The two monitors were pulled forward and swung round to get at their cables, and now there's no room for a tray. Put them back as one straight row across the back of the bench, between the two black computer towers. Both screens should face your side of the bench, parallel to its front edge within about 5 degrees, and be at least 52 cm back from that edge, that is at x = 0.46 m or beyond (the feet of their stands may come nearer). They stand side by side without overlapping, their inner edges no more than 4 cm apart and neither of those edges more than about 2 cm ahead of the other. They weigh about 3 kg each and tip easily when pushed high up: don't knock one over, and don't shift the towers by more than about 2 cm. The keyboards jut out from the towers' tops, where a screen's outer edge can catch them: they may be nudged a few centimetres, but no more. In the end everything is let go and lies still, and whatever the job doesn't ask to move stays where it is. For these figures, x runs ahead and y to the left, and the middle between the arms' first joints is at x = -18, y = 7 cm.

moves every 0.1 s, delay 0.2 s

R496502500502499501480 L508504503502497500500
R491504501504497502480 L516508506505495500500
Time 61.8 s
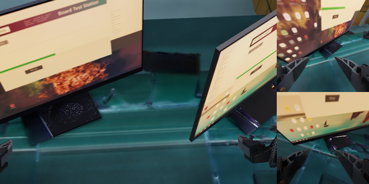C553 R571671347473560575595502532079e564663231 L423665342518557580597501477079e444663225

R487507500506496503469 L528513509507493499500
R485508500507496503479 L531516510508491499500
R491507499504498502489e483501496 L523510505505495498500e537497492
R497504499e490501500 L509505500e506499495
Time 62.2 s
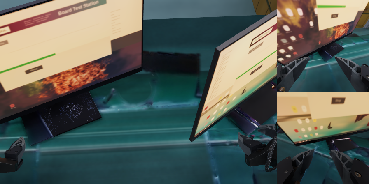C553 R567672348468554578593501537046e561663230 L429669345510550586599503487079e456664223

R497501501501500501500 L504503502502498500500
R497501501501500501480e497500499 L505503502e501500495
R499501500501500501480e498500499 L505503500e494500495
R500501499500500500489e499500499 L500502499e488501495
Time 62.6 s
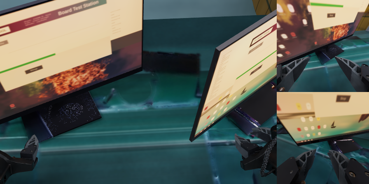C553 R565674348466551579592502538036e557663228 L434671347507546589600502491079e463663221

Re500500500 Le488501496
R493503500503498502500 L513508504503497500500
R492503500504498502500e494500497 L512508504503497500500e512498493
R498504499e497500498 L510506501e498500494
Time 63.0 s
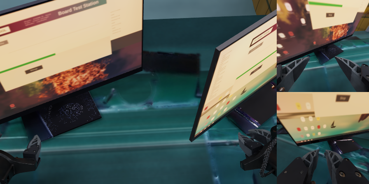C553 R564674348465550580592502539021e556663228 L435671347506545589600503492079e461663219

Re500500500 Le486501495
R494503501503498501500 L513507504503496500500
R493503501503498501500e495500498 L513508504503496500500e509498492
R495505499502499501500 L517510502502498498500
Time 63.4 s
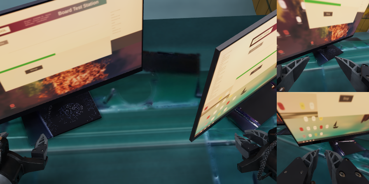C553 R562674348463546581591502541021e555663227 L438672348503542591600503495079e463663217

R498502500501499500480e498500499 L504504501e496500494
R499502500500500501480e499500500 L504504500e489501495
R494503501503498502492 L512508504503495500500
R494503501503498501500e495500498 L513509504503496500500e505498494
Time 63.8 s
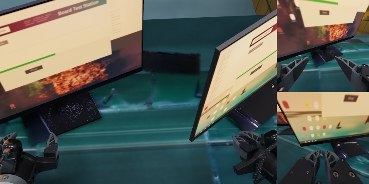C553 R560675348461544581591502542000e553663226 L442674350500539592600502499079e466662214

R498505499e497500498 L512508500e492500495
R494503500504498501500 L512508504503496500500
R494503500504498502500e495500497 L513508504503496500500e503499496
R495506499501499502500 L516511502502498498500
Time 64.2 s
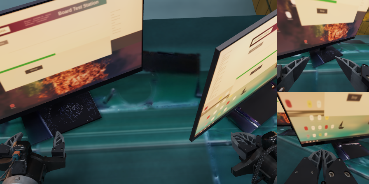C553 R558676348458540582589501545000e552663226 L445676351495535594600503504079e466662213

R498502500e498500499 L504505501e492501497
R494503500503499501500 L513510503502496499500
R494502500503499501500e497500498 L509507502502497500500e497500499
R494505499502499502500 L516510503502497499500
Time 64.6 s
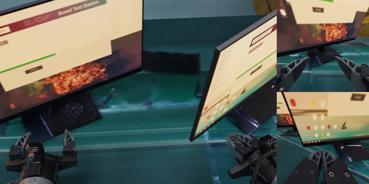C553 R556677348456536582588501547000e551663225 L449678353491530595600502509079e467662212

R496503500e499500499 L507506502502497500500e494501500
R495504500502499501500 L513509502501498499500
R496502501e498500500 L505505501e492502501
R495503500501499501500 L509507502502498499500
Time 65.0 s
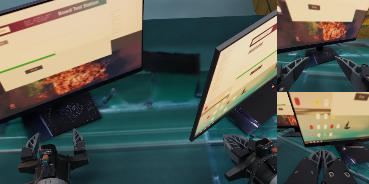C553 R554678348454532583588500548000e550663224 L454681355486527595599502514079e467661213

R495502500502499501500 L507505502502497499500
R495502500502498501500 L509508502501497499500
R496503500 L507505502502497500500
R496502500501499501500 L506506502
